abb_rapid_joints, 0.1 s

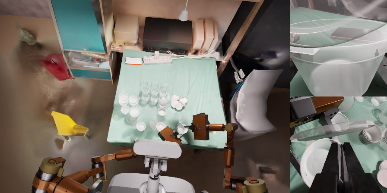R joints 153 -73 -73 -97 60 99 -89, 424 -218 193, 13 74 -66, 93 13 33, 0. L joints 17 101 -30 -62 -126 -30 108, 419 -197 110, 67 -70 -24, -73 -68 -5, 58. Camera 26 39 1441, 43 3 -90, 10 -100 2
T_ROB_R: MoveAbsJ [153.3,-72.9,-72.6,-96.5,59.9,99.1,-88.7], vmax, fine, tool0;
T_ROB_R: g_MoveTo 0.0;
T_ROB_L: MoveAbsJ [17.1,100.9,-30.4,-62.1,-126.4,-29.6,108.4], vmax, fine, tool0;
T_ROB_L: g_MoveTo 57.8;

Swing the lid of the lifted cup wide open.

T_ROB_R: MoveAbsJ [153.6,-73.7,-73.2,-97.7,59.5,99.3,-87.5], vmax, fine, tool0;
T_ROB_L: MoveAbsJ [16.9,100.9,-30.3,-62.4,-126.9,-29.4,108.8], vmax, fine, tool0;
T_ROB_L: g_MoveTo 50.7;
